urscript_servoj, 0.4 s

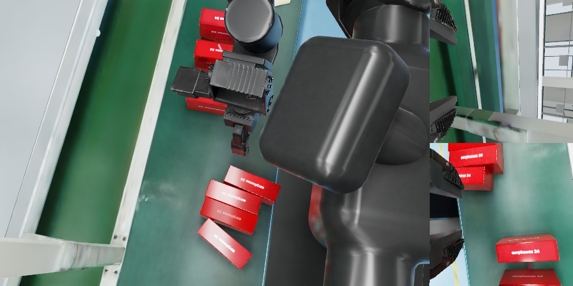R joints 72 -131 -59 -156 -179 -22 -68, 162 -99 129, -13 2 -99, -14 -99 0, 53. L joints 21 10 53 -160 33 65 -36, 374 339 279, 93 -24 -27, -25 -97 2, 82. Camera 183 174 994, 5 -26 -96, -98 -19 0
servoj([1.2648, -2.2917, -1.0301, -2.7200, -3.1235, -0.3808, -1.1848]) # right
rq_move(91) # right
servoj([0.3665, 0.1698, 0.9199, -2.7918, 0.5689, 1.1321, -0.6300]) # left
rq_move(0) # left

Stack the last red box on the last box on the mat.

servoj([1.5384, -2.4873, -1.2114, -2.7156, -3.1306, -0.6344, -1.2344]) # right
rq_move(87) # right
